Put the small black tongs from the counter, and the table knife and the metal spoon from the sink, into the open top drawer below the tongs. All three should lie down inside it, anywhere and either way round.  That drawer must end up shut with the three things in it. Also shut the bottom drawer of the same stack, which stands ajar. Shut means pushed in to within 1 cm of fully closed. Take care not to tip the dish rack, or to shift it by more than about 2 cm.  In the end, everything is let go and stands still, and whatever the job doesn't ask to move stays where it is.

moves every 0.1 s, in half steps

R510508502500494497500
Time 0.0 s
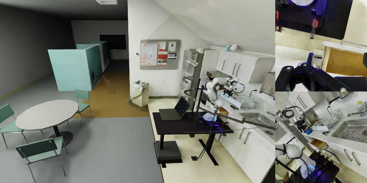C524 R883748755474596506476488596088e787679713

R521518506502490496500
R550542515504474489485
R578566522505458482485
R607594529506442476474
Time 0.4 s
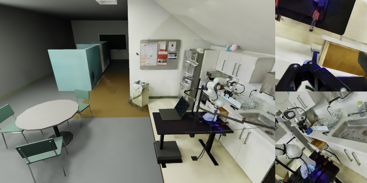C524 R890753758480598506464487592073e791677713

R627612536506430473484
R638624539502424475486
R643628540499422474495
R646628543495422476500
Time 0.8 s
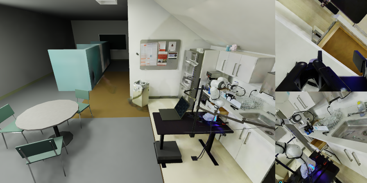C524 R909770764494600503432494573059e807671716

R647628544495422476500
R650626547495422476500
R652624550495422476500
R650616550493426477483
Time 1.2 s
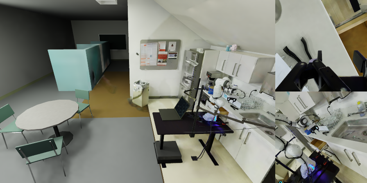C524 R929789770507600500410506542057e829668724

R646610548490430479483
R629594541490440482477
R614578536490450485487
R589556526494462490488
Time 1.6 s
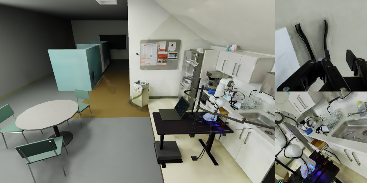C524 R944803776516599499402516514034e849671731

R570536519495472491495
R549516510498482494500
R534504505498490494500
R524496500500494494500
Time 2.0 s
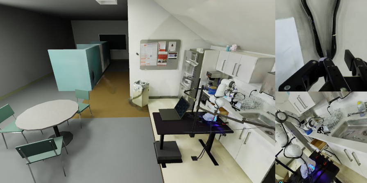C524 R949807778517599499402517506030e856674733

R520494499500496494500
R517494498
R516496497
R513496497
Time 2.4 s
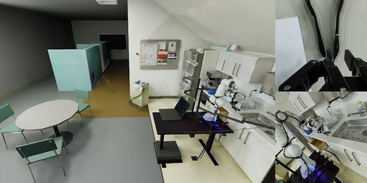C524 R951807778519598499402519506030e856674733

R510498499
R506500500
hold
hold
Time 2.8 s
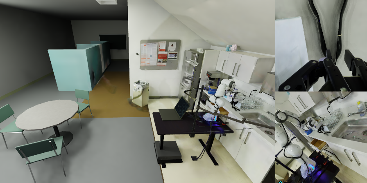C524 R952806777519598499402519505030e856674733

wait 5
R498500486
R498502470
R497506447500502500495
R492508430500502500495
R489520438
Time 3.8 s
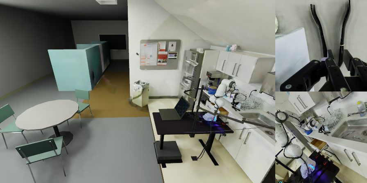C524 R953808771520598498402520505025e857674733

R486530457
R483536478
R485544492
R489544494
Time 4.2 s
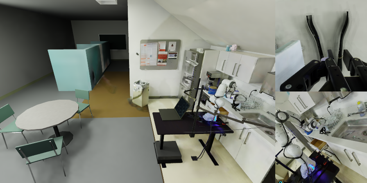C524 R952813768520598499402520504025e859675732

R492542494
R493528495
R493516495
R495504497
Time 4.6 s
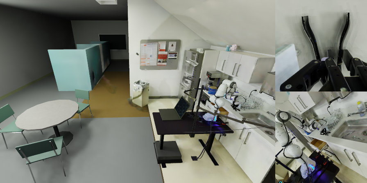C524 R952817767519598499402519503025e862677733

R495500497
R495500497
R495500497
R495500497
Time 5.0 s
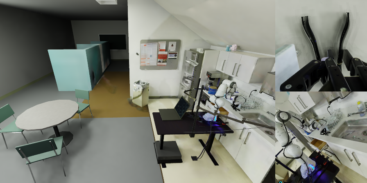C524 R952817767519598499402519504025e862677733

R495500497
R495500497
R495500497
R495500497
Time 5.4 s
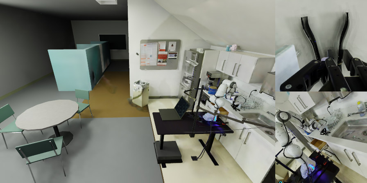C524 R952817767520598499402520506025e862676733

R495500497
R495500497
R495500497
R495500497
R496500498
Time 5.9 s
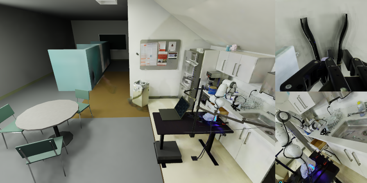C524 R952817767520598499402520506025e861676733

R497500500500500503475
R497500500500500503475
R498500501498500501479
R501498502500500500489
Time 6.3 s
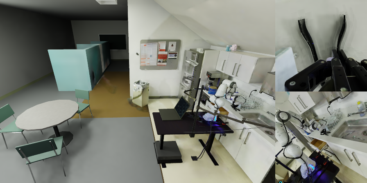C524 R951817767519598499402519506008e861676733

R503498503500500500491
R503498503500500500492
R503498503500500500492
R503498503
R503498503
R503498503
R503498503
R503498503
R503498503
R503498503
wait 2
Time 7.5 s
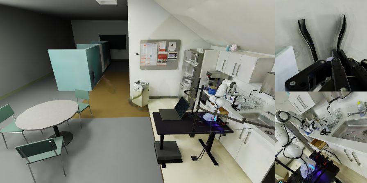C524 R951817767519598499402519506008e861676733

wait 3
R497486500
R496474501
R477452520
R456436538
R423432575
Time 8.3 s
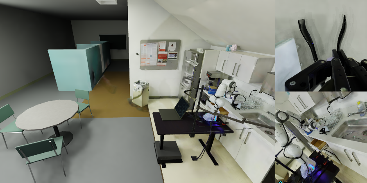C524 R950812771519598499402519505008e857674733

R394436600
R370452616500498503492
R363464617500494506492
R364478615498492507492
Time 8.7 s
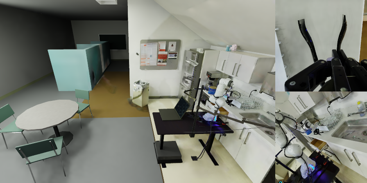C524 R932805790517599499401517502008e847671734

R372490614499490508492
R376500616499490508492
R378508619499490511492
R385514624499488511492
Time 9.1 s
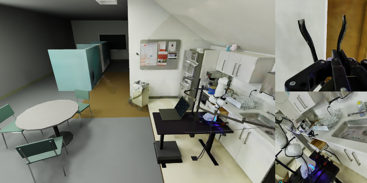C524 R912804809512599499401512496008e842671737

R393522633499488514492
R416542635499486514492
R434562634500486516492
R465576618500488516492
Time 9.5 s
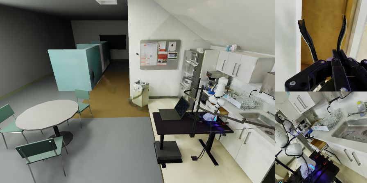C524 R897807828507600500401507487008e845674744

R489582600499490514492
R508572573498494510492
R516558552498496507492
R515538532
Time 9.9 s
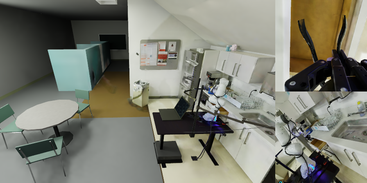C524 R895816838501600500401501484008e855679752

R513520518
R511510509
R510504505
R508504503
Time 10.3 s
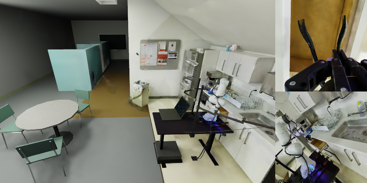C524 R896817840500600500401500484008e857681754

R507506502
R507506502
R504506502
R504504502
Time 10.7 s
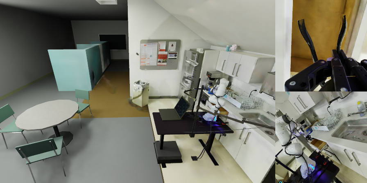C524 R896818840501600500401500483008e857681754

R503502500
hold
hold
hold
R502510499500502497492
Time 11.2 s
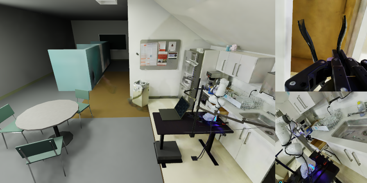C524 R897818840501600500401501483008e858682754

R504522499
R504550499502508493492
R505574503502510490492
R507592508505512488492
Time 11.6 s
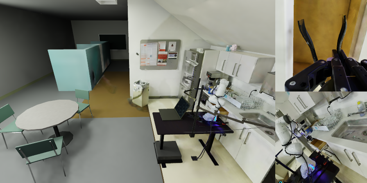C524 R898824839505600498401504487008e859684757

R507602508505510488492
R511588509505484490492
R515572511503458492492
R522558513502438493492
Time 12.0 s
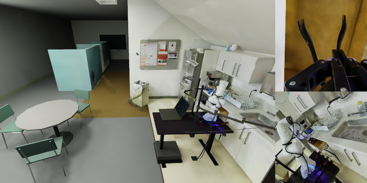C524 R900837838510599498403509479008e863690763

R527550516500428494492
R527548516502426496492
R527548516502428496492
R524550516503440497492
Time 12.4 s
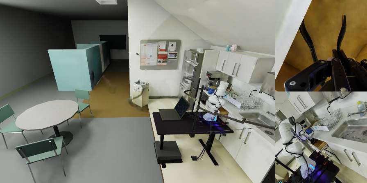C524 R904844839514599499416511447008e868695766

R522552516505450496492
R520552517505458496492
R520554517506462495492
R514546517505468496492
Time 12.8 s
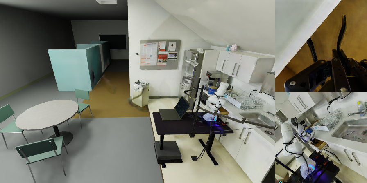C524 R908851838516599501428513432008e872700768

R510536518505474496492
R503522519506480498492
R499510520507486499492
R496502517506490500517
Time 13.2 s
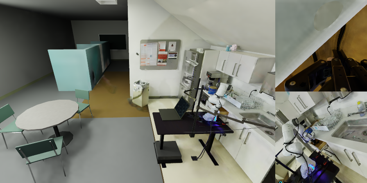C524 R909855839518598502433513427008e873703770

R495498515506492500517
R493498514506494500517
R495498512506494500508
R494500508504494502500
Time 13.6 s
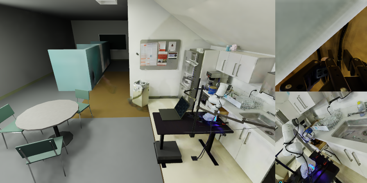C524 R909855840518598504435515426025e873704770

R495500504
R497502500
hold
hold
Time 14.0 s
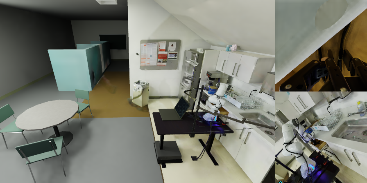C524 R909855841518598505436515424025e873704770

hold
hold
hold
hold
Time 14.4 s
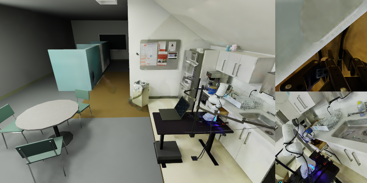C524 R909855841517598505436515425025e873704770

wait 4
R497498500
R496498501
R496498501
R498496501
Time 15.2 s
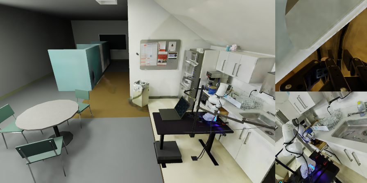C524 R909856841517598505436515425025e873704770

hold
hold
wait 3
R497484500
R496472498
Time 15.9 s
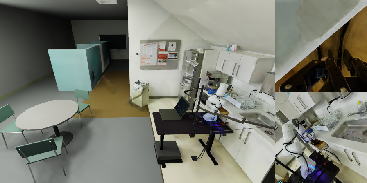C524 R908855841517598505436515425025e873703770

R489436496
R483404493
R478370484
R479348476495502497500
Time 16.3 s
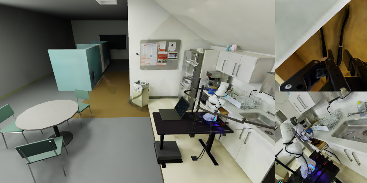C524 R906843844516598508435516425025e870696764

R490340445495500497500
R501338419493500498500
R519350385492498499500
R532360363490498498500
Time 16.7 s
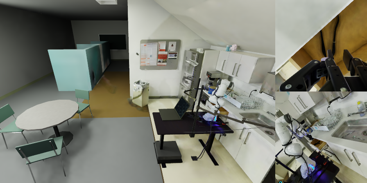C524 R908820836515599507436515425025e860682751

R545392344490498498500
R551418333492496499500
R556444327492496499500
R560462326493496501500
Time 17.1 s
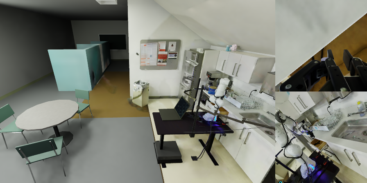C524 R917808813515599505437514424025e849673738

R563470329493496501500
R565472332494496502500
R567472336494496502500
R568472340494496502500
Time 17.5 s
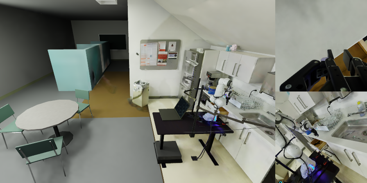C524 R929805787514599503438511422025e843670732

R568470343494496502500
R568472343495496504500
R569474345495496504500
R570476346495496504500
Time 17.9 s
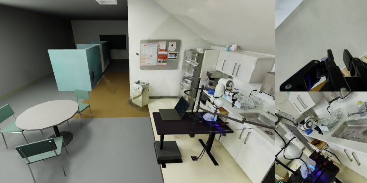C524 R940802762514599501440510421025e842669728

R577488351495496507500
R584500355495494507500
R596528366498496507500
R605556377498496507500
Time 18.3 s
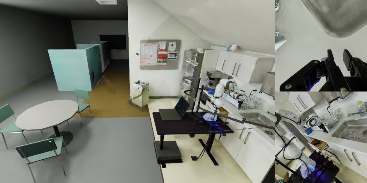C524 R950801738514599500441508420025e846670724

R612590391499498508500
R620614403498498507500
R629632414
R633640418
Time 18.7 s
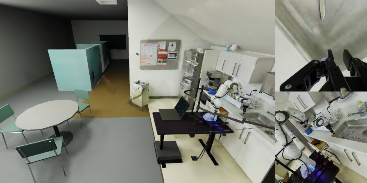C524 R963814723511599499441506419025e864677721

R643638421497496503500
R653632423
R667618426495494504510
R676608431492490507510
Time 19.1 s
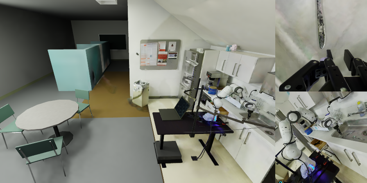C524 R981830712510599499443505418032e884692716

R674594438489488509515
R672582445489488512508e613672468
R655568455489490509510e594664471
R637558463491492508505
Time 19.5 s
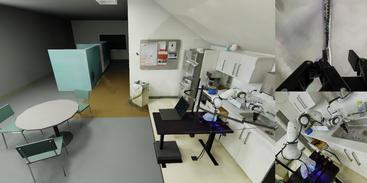C524 R999839704507600496448500415046e898710712

R604548470492496507506
R578540480495498507500
R550530488495498507500
R532522494495498504500
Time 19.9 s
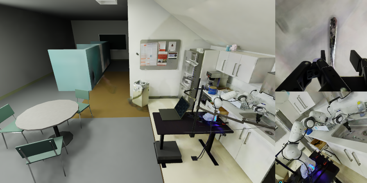C524 R999843701506600495448499414049e903721711

R520516496
R511514498
R509512498495498504500
R506512498495498504500
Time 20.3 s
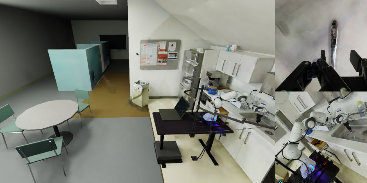C524 R999844701505600495449498414049e904723711

R507510499
R507508499
R506504500
hold
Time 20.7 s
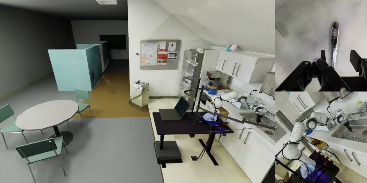C524 R999845701504600494450497413049e905726711

hold
R498496501
R497496503
R496498501
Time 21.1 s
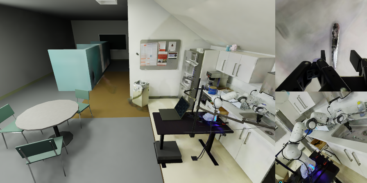C524 R999845701505600493449497414049e905726711

R496498501e499498493
R496498498
R496498498
R496498498
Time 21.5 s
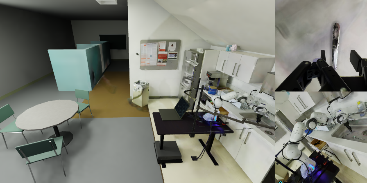C524 R999845701505600493449496414049e905726711

R496498498
R496500498
R496500501
R496500501
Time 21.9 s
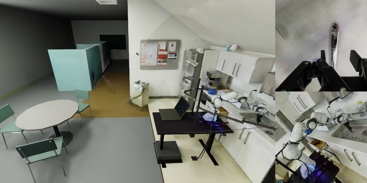C524 R999845701505600493449496414049e905726710

R496500501
hold
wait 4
R497506500504502499484
R493518501506502498484
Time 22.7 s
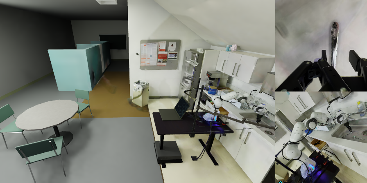C524 R999845701504600494449497414040e905726710

R494534502507502496484
R497544503506502495495
R504544505505500496500
R510544505503500495500e505532482
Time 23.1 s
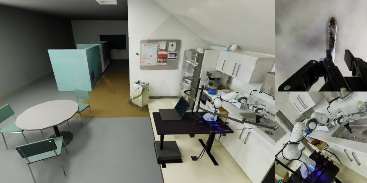C524 R999849701503600495449497414030e905726708

R514540507503500495500e507536481
R517538501503500495500
R517530498503502495500
R520524499502502493500
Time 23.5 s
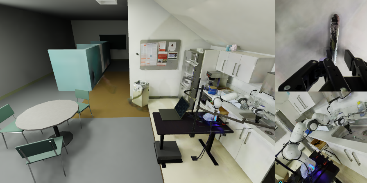C524 R999853701503600496449498414030e905728706

R521518500500502494500
R523516502500502494500
R521516500
R521516500
